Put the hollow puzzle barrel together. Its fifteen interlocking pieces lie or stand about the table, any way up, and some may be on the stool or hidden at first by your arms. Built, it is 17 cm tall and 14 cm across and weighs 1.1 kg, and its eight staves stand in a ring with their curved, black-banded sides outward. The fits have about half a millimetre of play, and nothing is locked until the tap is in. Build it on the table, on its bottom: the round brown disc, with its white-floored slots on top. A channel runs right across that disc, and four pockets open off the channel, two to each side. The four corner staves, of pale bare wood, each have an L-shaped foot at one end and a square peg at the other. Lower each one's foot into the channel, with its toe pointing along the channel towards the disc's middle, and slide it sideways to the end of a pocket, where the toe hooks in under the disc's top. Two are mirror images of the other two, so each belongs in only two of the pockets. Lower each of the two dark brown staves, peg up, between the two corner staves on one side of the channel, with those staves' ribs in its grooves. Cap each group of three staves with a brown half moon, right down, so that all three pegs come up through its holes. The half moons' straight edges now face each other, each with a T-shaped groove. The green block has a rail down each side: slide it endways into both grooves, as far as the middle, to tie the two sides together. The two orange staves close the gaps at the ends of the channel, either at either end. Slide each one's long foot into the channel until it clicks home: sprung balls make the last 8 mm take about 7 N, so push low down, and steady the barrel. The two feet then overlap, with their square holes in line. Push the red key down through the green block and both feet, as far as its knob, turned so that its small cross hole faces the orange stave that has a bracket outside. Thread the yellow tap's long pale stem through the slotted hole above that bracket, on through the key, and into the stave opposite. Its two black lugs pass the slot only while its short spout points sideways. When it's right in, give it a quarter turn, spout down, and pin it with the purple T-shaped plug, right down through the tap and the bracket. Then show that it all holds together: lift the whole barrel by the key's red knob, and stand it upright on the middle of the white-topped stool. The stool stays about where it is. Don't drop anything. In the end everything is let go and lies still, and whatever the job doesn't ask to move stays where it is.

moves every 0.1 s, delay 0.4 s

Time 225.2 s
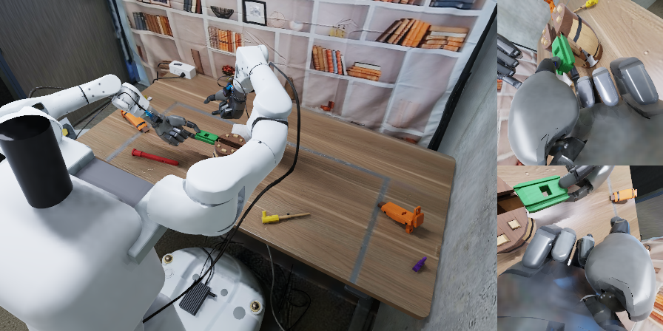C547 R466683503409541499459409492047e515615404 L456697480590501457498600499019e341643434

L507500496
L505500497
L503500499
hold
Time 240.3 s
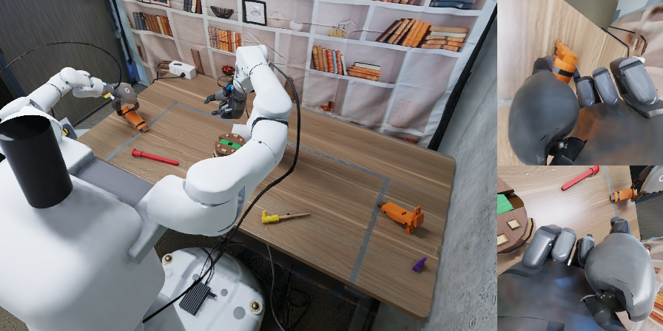C547 R466683503409541499459409492048e515615404 L362722549458584536564499577041e342643435

R519497492501503504517 L500474500
R525497491501504506507 L503465510505500501490
R522498490500504507500 L505466518508499502490
R516497493500503506500 L508474516508500502490
R517496494501504506500 L513478518510501502490
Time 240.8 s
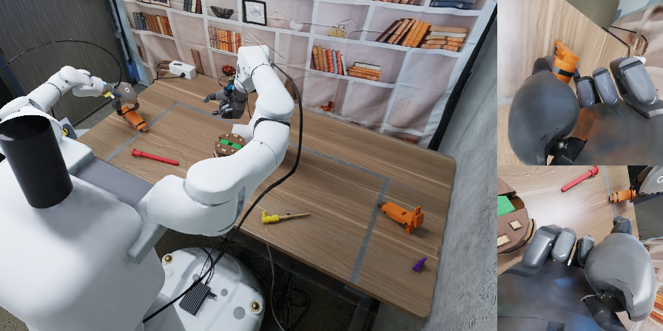C547 R469682502408539501461408491063e519616402 L363718548459584535564500577041e342642435

R519495493501504508500 L516479522512501502490
R520496493500504507500e521500484 L518481520512501502490
R518496494500505508500e518500485 L523482517512502501490
R517495495501505508500 L526482517513503501490
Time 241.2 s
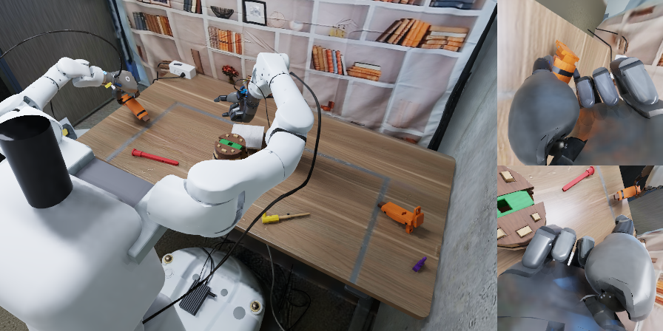C547 R477680499405530506469405493063e528619396 L366706555456578544564493576041e340641434

R515496496501505507500 L524485514512502500490
R510497497500504507500 L527486510512503500490
R508495499501505508500 L530485509512504500490
R507495500501505508500 L529487507511504499490
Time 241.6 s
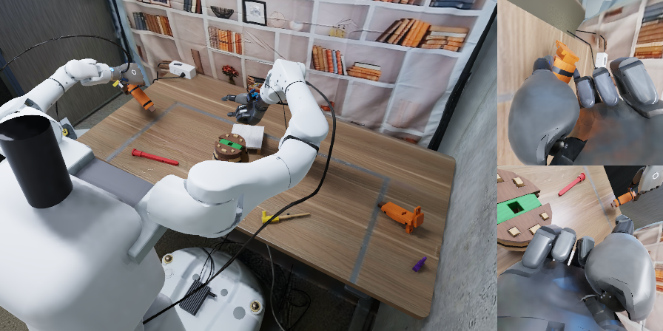C547 R485678497403519513480402494063e535620390 L373698564455567559566481573041e341643433

R507497499500505508500 L529486504511504499490
R505496500501505508500 L530484502512504498490
R505496501501505508500 L531485501511504498490
R504497501500504508500 L531485499511504498490
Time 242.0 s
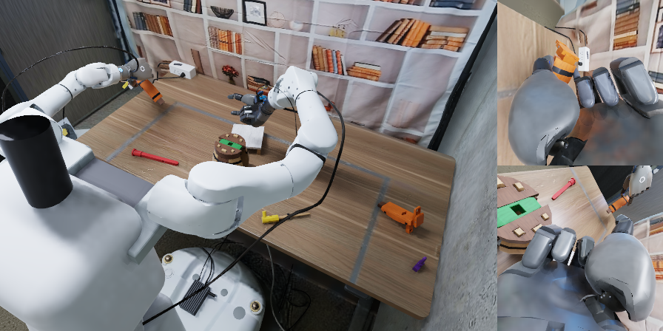C547 R488676497402508520490401494063e539623385 L384691569457556571569469566041e342647432

R503496501500504508500 L532483497511504497490
R504495502501505508500 L533482495511505497490e502505498
R503496502501505507500 L531482492511505497490e501504497
R501497502500505508500 L530482491511505498490
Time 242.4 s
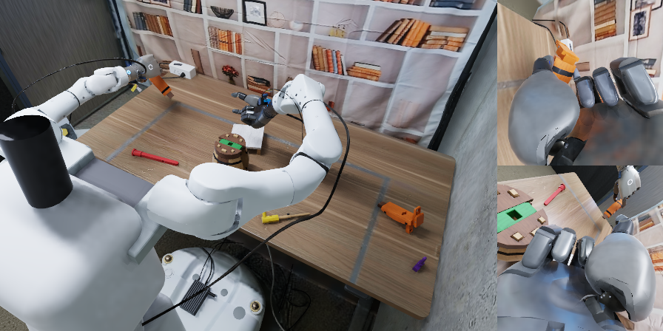C547 R489674497403498525500400493063e541627382 L393685570461545580571459557041e343650431

R500496502500505508500 L530480490511505497490
R502499501500503504500 L520490493506503498490
R500499501501503505500 L519490491505503497490
R499496504501504507500 L523483488508504497490
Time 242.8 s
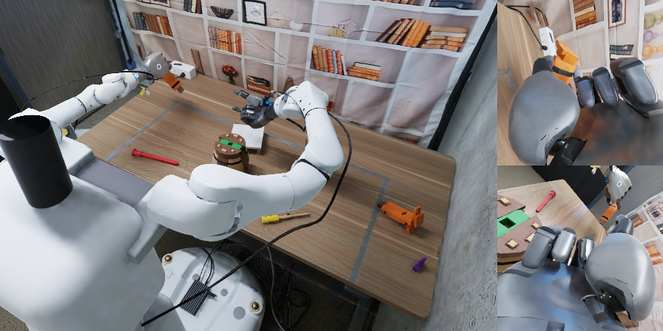C547 R490671498406485532513401492063e542630379 L407676568468531590573447544041e345653430

R499497503500505508500 L529479485510505496490
R500499501500503504500 L518490490506503497490
R498498502500503504500 L517491488506503497490
R497496504501504507500 L521485484508504496490
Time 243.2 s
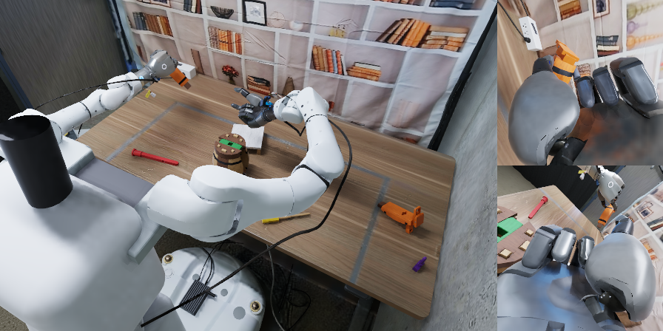C547 R490669499409478536519402490063e542633377 L414671565473523593573442536041e346655429

R496496504501504508500 L527481480510505495490
R497500502500503505500 L517490488506503497490
R495498504500503505500 L515491486505503497490
R492495507501504507500 L518485481508504496490
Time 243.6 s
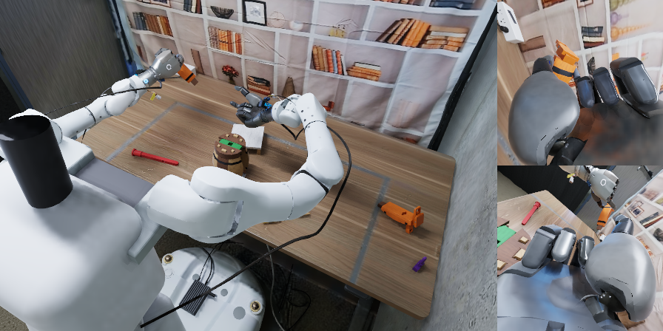C547 R489667501414469541528405488063e542636375 L424663560479512597572434523041e348659427

R489496507501504508500 L524482475509505494490
R492499503500502505500 L515492484505503496490
R489499505500502504500 L514493483505503496490
R486496510500504506500 L516488478508504495490
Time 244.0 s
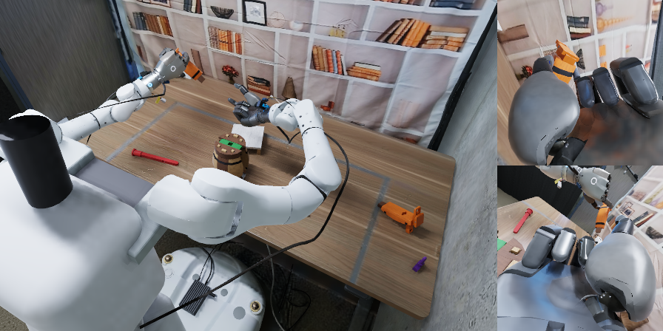C547 R488665503419462545536408485063e541640374 L431657554485502599570429512041e350662426

R480495511500504508500 L521486472509505494490
R487499505500502505500 L512494483505503496490
R487499506500502504500 L510495481505503496490
R487497509501503505500 L511492476507503495490
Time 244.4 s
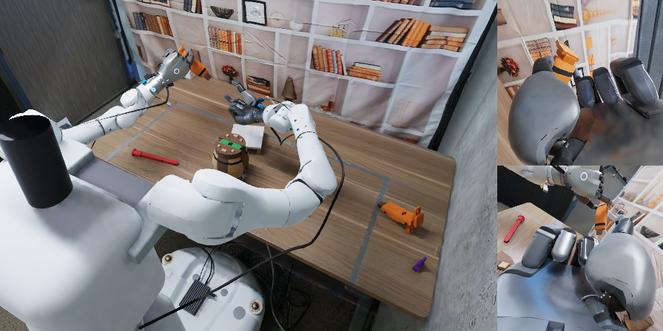C547 R483664506425455549542411483063e539643374 L438652546490492599565424501041e352665424

R483496508501503506500 L513493475507504495490
R487498506500502504500 L510496480505503496490
R489499505500501503500 L507498485504502497490
R491498505500501503500 L506498486504502497490
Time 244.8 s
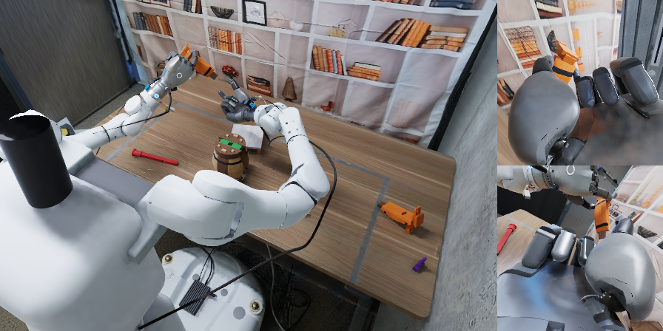C547 R478663510430450551548414481063e536647375 L443648537494483598560421490041e355668422

R493500504500502502500 L504499488503502497490
R495500503 L503499491502501498490
R494500502500501502500 L502499492502501498490
R494499503 L502499492
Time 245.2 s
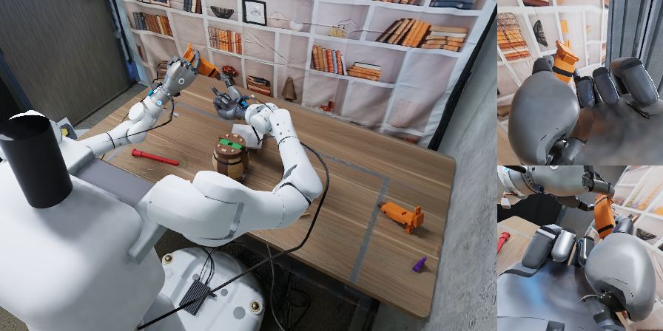C547 R473661512434446552552417479063e533649377 L447647530497476597556419482041e358671420

R495500503 L502500493502501499490
R496500503500501502500 L502499492502501498490
R498500502 L502499494
R498501500 L501499497
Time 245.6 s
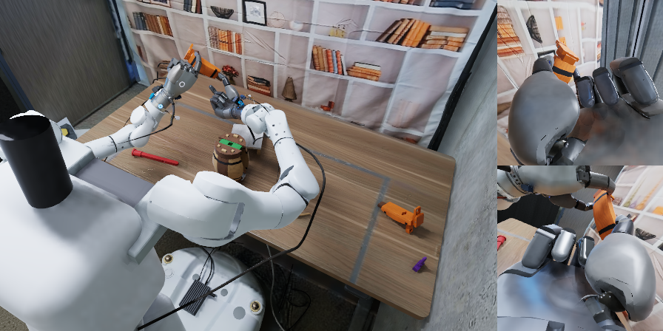C547 R471661513436445553553418478063e531651377 L448646527497474597554418479041e359672419

hold
hold
hold
hold
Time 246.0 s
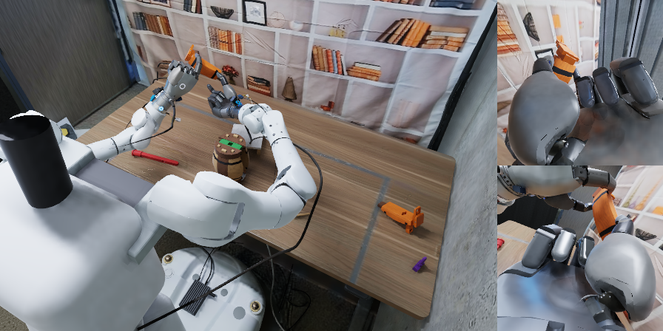C547 R470661514437444554554419478063e530651378 L449646526498472596553418478041e360673418

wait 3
R495494506
R490488512500499500500
R488485515
R489486514500499499500
R490490511
R490491509
R492494507
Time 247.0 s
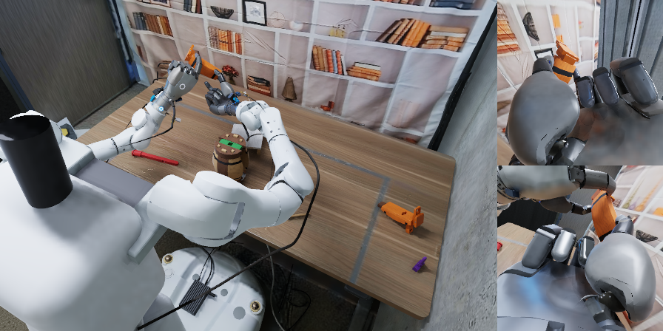C547 R466657518438443553555419478063e528650381 L449646525498472596553418478041e360673418

R494495506
R498498504500500499460
R500499502500500499460
R501501501499500499463
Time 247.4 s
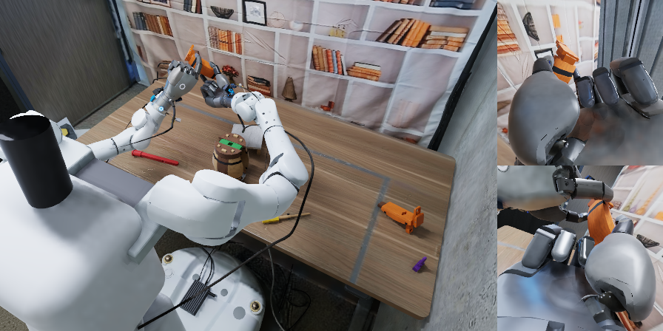C547 R462654521437443553555419479063e525647385 L449646525498472596553418478041e360673418

R501501501500500499463
R501501501500500499463
R501501500
hold
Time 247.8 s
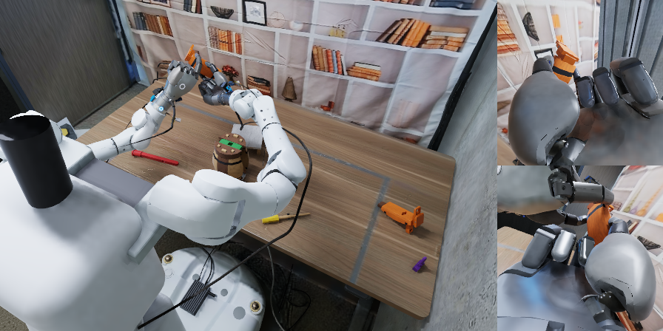C547 R461653522437444553555419479041e524647387 L449646525498472596552418478041e360673418

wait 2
L500501500501500500526
L500501499501500500526
L501500500500500500522
R500498500
R500498500
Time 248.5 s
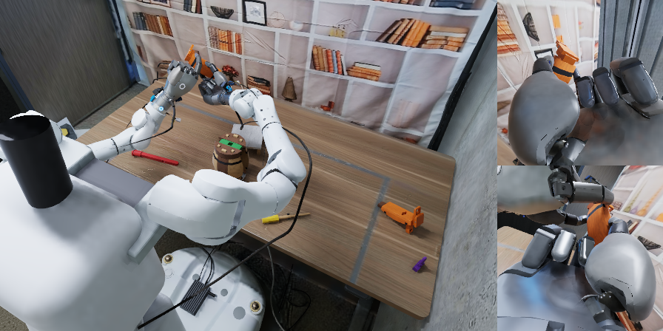C547 R461653522436444553554419479041e524646387 L449646525498472596552418478041e360673418

R500498500
hold
L495501489498500500500
L490501479497500499500
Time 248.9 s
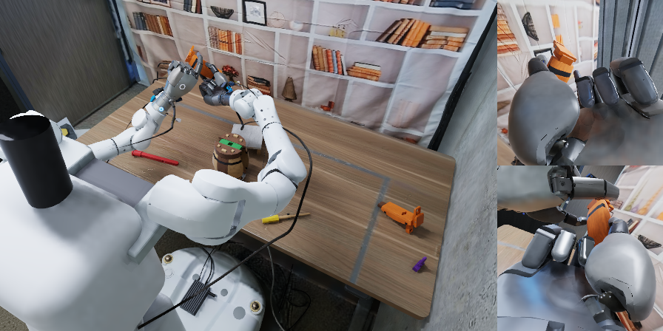C547 R461654522436445553553418479041e524646387 L449646525498472596552418477060e359673417

L487500484492498497500
L486500496486496494500
L487496500484496493500
L488495500484497493500
R507499488501499498490 L489495500484497493500
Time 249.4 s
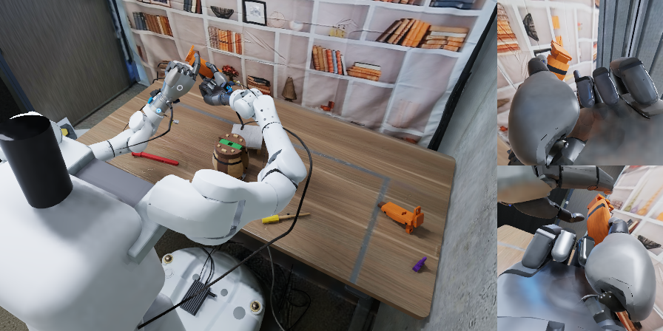C547 R461653522436444553554418479041e524646387 L447645521496476597551416481061e356673415

R514498477502498495490 L490495500484496493500
R520498471503498493490 L492496499486497494500
R519499468503498492490 L494495498488498495500
R516500469503498493490 L495497499489498496500
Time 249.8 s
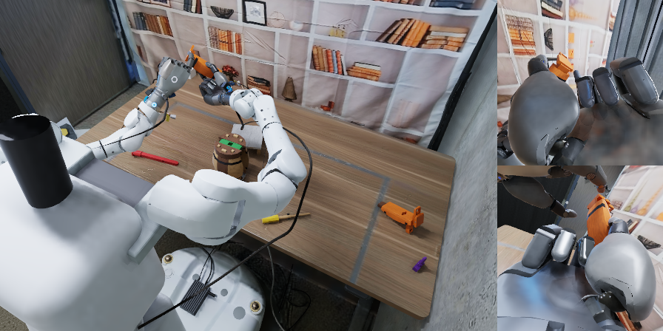C547 R462653521435445552553418479041e527646384 L441645522488503599541409508061e350672411

R516501470503498492490 L496496499490498497500
R517501469504497492490 L496497500490497497500
R519500468504497491490 L496496500490497496500
R512501479502499494490 L498495499494499497500
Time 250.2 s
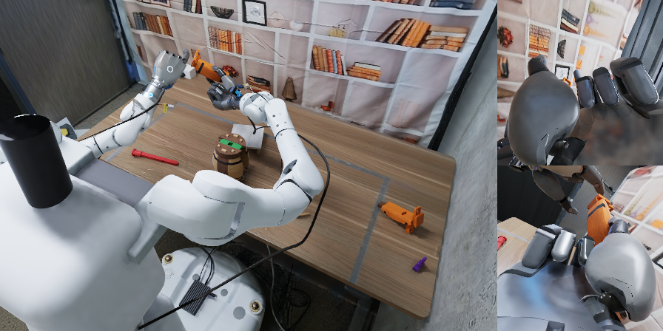C547 R471651509429449548545414476041e536647375 L438645523485524596532410528061e348671410

R512502479503499494490e509501481 L499494499494499497500
R515503473504497492490e511499476 L497499500490498496500
R521505469504497490490 L497496500490498496500
R513502481502499494490 L498494500495498497500
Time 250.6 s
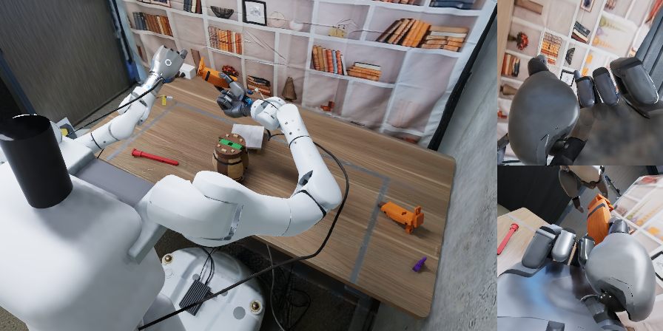C547 R477651499423454544537411473041e543645366 L436645523483537591528413541061e348671411

R512503480503498493490 L499495500494498497500
R515506473505497490490 L499499499489498496500
R520507472504497488490 L499496499490498496500
R518508472505497488490 L499494500490497495500
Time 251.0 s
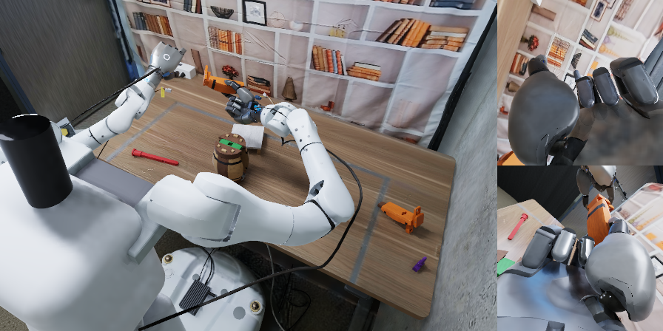C547 R483652490417461539528409470041e547644357 L435646523483549585523418552061e349670412

R518509471506496487490 L499497499487497495500
R515509477504497489490 L500495500490498496500
R516510477504497488490 L500493500490498495500
R517511474506496486490 L500499499486497494500
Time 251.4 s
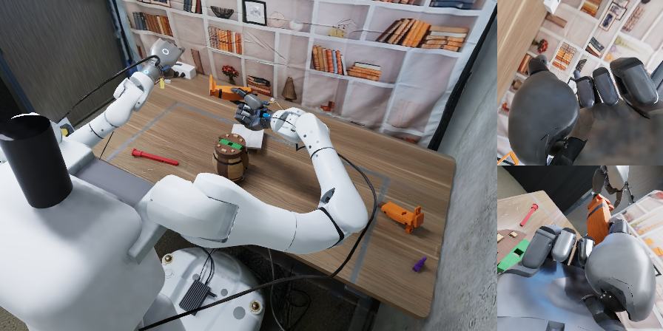C547 R490653478409472532515408464041e552639348 L435648522483565574516427567061e353671416

R513510482504498490490 L500495500491498496500
R511511483505498490490 L501494501491498496500
R514514478507496486490 L500501499485497495500
R519518475507496483490 L501500499484497493500
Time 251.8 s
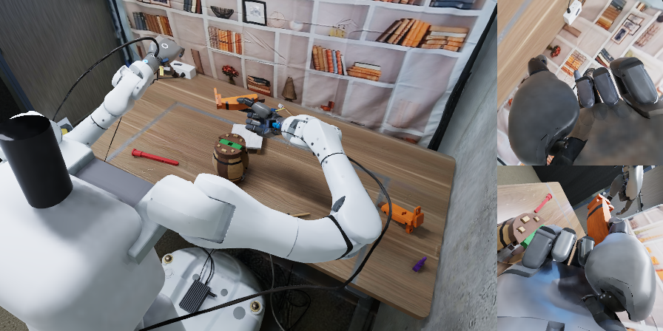C547 R498657468404488526500410457041e555634339 L435649521486579559509441581061e358670420

R517518476507495483490e499493476 L502497500484497493500
R515518476507495484490e498494477 L502499500483496493500
R515518477507496485490 L503499501484496493500
R509513485504497491490 L502497502491498496500e505489514
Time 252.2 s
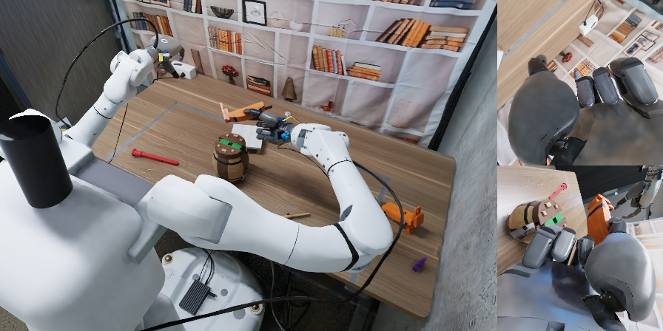C547 R503661462402501522488414450041e556630331 L435651520489589545504455589061e363669425

R506512487503497492490 L501498501492498496500e493483516
R508512487504497490490 L500501499490498496500
R509513487504498490490 L500501501491498497500
R504509491502498494490e497501491 L496498504496498500500
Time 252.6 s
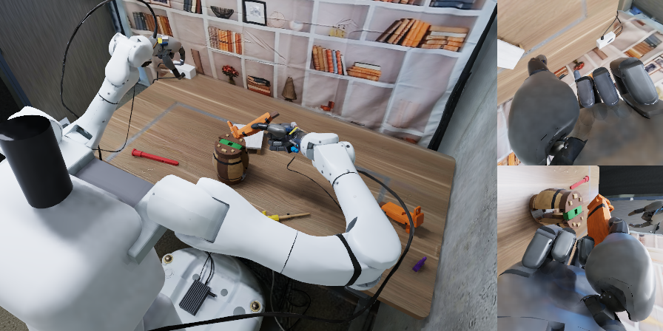C547 R510668452404522516473425440041e555626322 L437652519497598521497478598061e369664433

R503508493502498495490e497504493 L499500501496498499500e487479511
R504507494503499495490 L500502500495498498500e488480510
R504508493502499495490 L498500502496499499500
R504508494501499496490 L499499501496499499500
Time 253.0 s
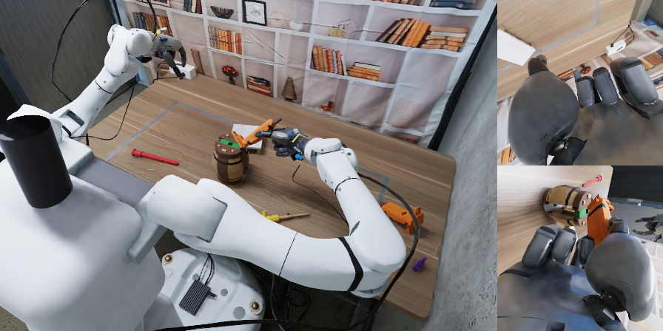C547 R513671448407533514466432435041e555623318 L438653518501600509494491599061e363655440

R503506495502499496490 L499500501496499499500e493486506
R503506495502499496490 L499500501496499499500e492484506
R503506494502499496490 L498500502497498499500
R502505496501499497490 L499499502
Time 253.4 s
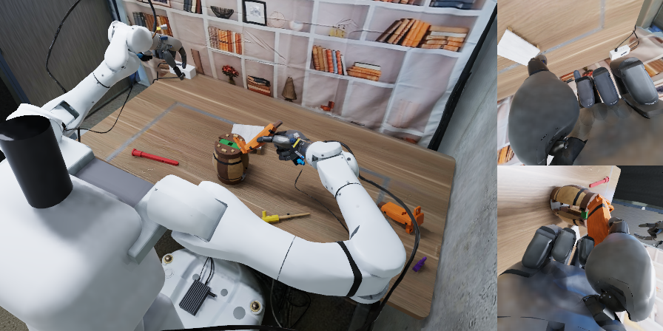C547 R515674446408538514463436433041e554622316 L438654517504600502493498600061e360650442

R501503498 Le494491503
Le494491502
L497499501
hold
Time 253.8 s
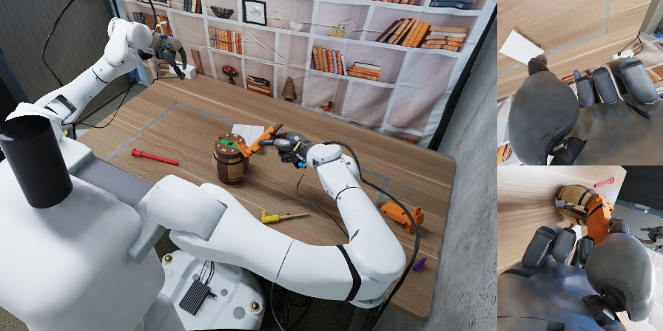C547 R516675444411543513461440430041e554622314 L438654517506600497491504600061e358645444

hold
hold
hold
R505509494504498493490 L502503498492499497500
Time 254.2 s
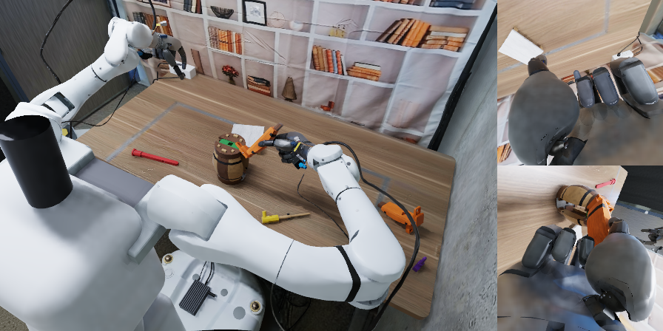C547 R516675444411543513461440430041e553623314 L438654518506600497491504600061e357643445

R510518488507496486490 L504506497485498494500
R510524487507496484490 L504505499483497492500e503486509
R509526488506496484490 L504504500483497492500e501484508
R506526492506496484490 L502504501484496493500
R505527496507496484490 L502504500484496493500
